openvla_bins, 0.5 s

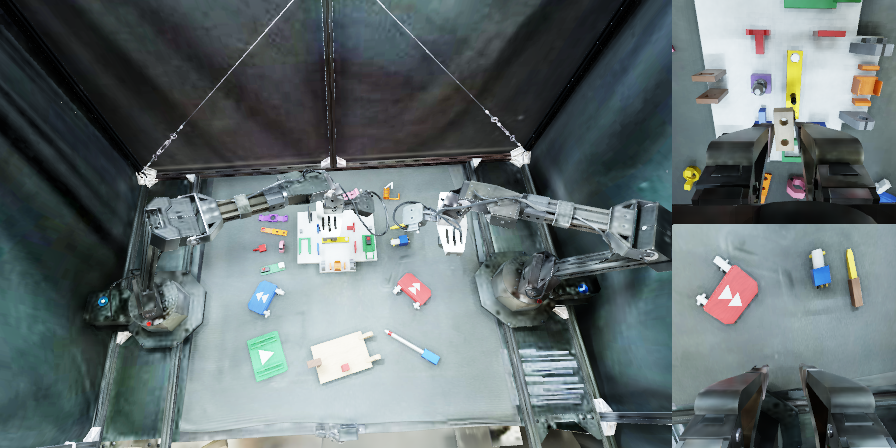R 269 40 957, 1 44 90, 7 -90 44, 26. L -20 7 1049, 4 43 90, 6 90 -43, 15. Camera 1036, -2 -43 -90

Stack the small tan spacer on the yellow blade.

128 128 128 128 128 128 101 128 133 133 129 128 129 0
